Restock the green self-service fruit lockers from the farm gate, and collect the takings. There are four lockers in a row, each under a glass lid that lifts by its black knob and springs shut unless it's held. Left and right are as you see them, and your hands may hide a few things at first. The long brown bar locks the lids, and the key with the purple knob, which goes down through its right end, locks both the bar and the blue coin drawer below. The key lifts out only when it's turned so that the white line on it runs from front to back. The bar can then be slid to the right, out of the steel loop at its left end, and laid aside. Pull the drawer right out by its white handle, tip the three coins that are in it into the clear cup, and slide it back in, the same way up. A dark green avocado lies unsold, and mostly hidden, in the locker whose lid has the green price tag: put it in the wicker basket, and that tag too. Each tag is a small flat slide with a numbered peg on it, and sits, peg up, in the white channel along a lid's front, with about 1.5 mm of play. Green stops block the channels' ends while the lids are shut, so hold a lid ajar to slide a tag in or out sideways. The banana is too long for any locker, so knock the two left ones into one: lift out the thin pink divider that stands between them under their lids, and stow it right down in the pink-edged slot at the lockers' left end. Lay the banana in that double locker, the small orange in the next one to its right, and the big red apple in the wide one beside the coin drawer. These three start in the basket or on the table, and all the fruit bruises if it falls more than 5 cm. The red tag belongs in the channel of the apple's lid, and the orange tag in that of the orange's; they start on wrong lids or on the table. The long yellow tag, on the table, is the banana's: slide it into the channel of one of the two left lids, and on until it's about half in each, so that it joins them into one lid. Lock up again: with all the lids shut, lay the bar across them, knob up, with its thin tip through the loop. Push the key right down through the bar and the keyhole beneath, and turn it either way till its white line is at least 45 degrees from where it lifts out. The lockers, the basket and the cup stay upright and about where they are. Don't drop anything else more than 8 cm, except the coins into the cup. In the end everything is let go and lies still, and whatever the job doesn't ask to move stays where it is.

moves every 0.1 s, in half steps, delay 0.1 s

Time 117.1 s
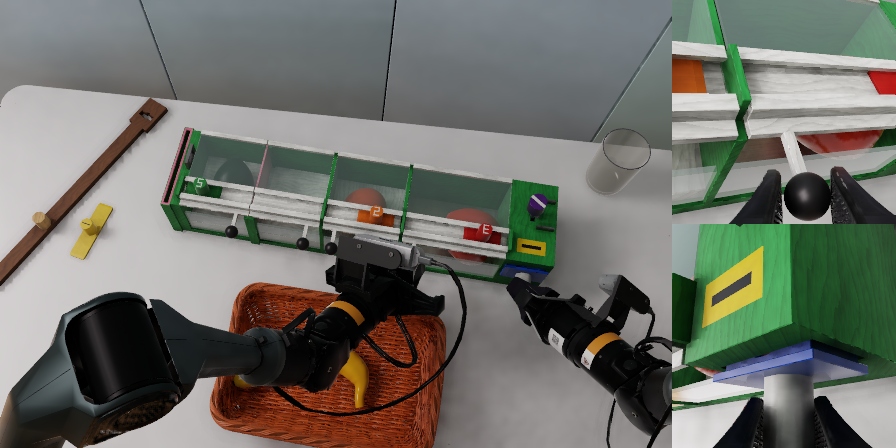C566 R560721328459554574569571487020 L527713333558550564581458460018

R487500411
R487500405
R492500432
R491498441
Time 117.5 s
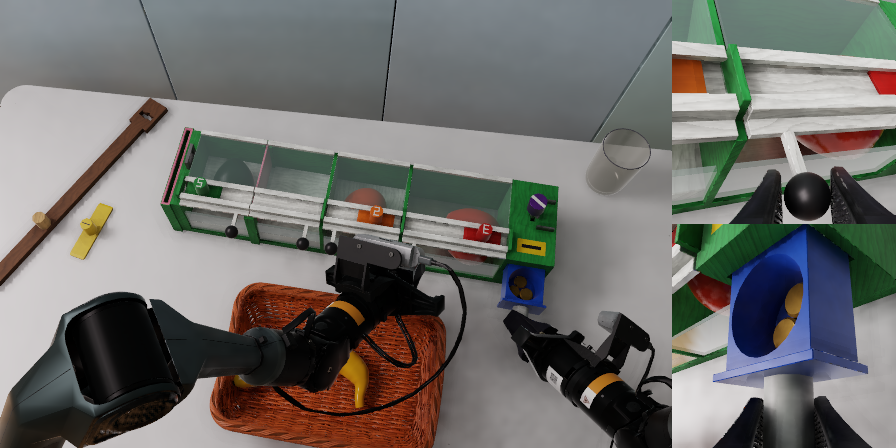C566 R558721315458553574568572487020 L527713333558550564581458460018

R491498441498500498490
R491494443
R492492447
R500470462506500497490
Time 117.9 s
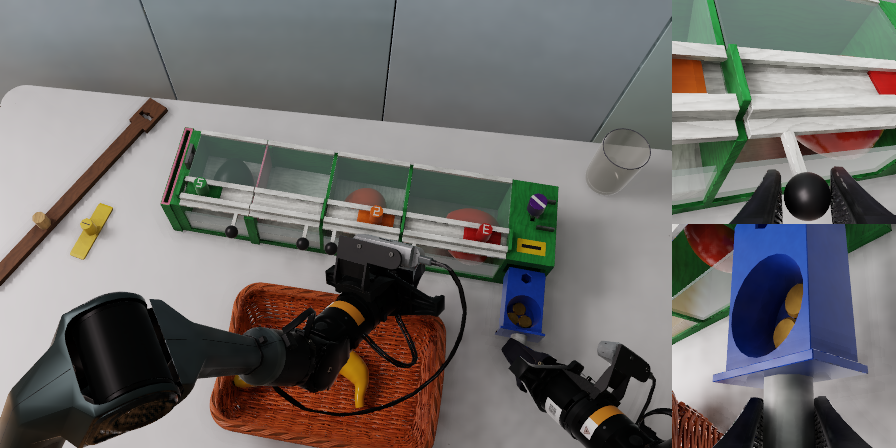C566 R557721305458555573569571486020 L527713333558550564581458460018

R507448473509500495490
R520424482513502490490
R528412485511504489490
R541428503511508487490
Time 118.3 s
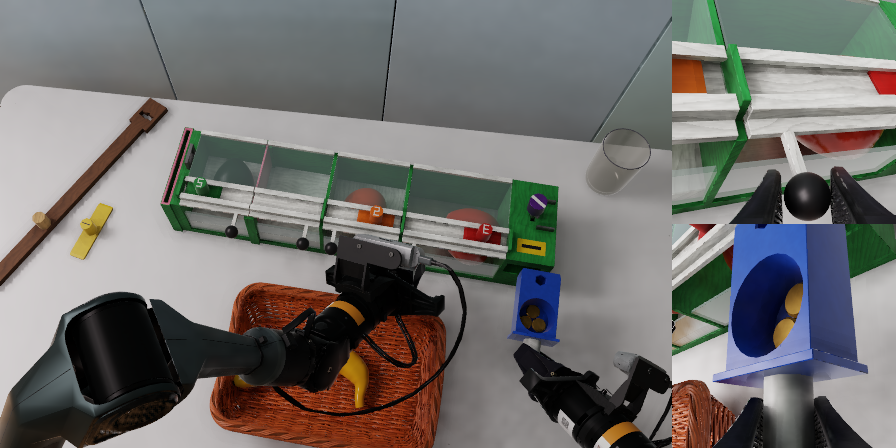C566 R560712303461550577572569491020 L527713333558550564581458460018

R549446520510508485490
R550466530510510485490
R558478546512510484490
R559488555514510482490
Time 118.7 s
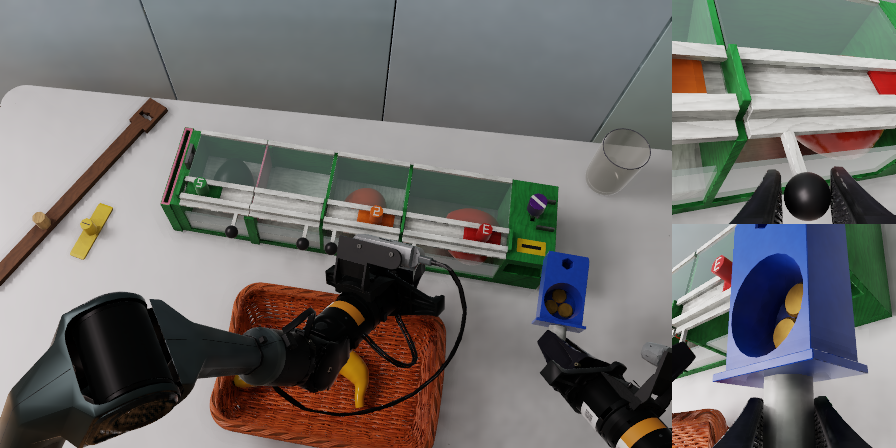C566 R565703306466548581576564493020 L527713333558550564581458460018

R568492568516512480490
R555494556512510484490
R553496556512510484490
R555496560514510484490
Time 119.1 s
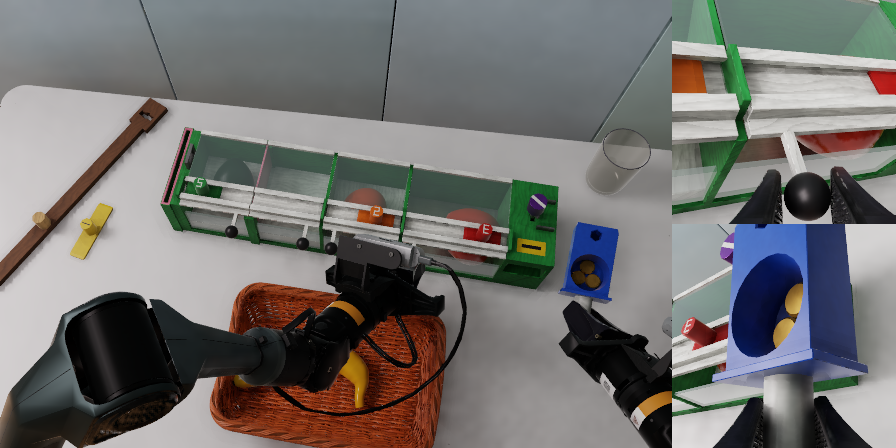C566 R574702316475544586581558494020 L527713333558550564581458460018

R561494569518510482490
R551490558516508486490
R551488558516508486490
R554488562518508484490
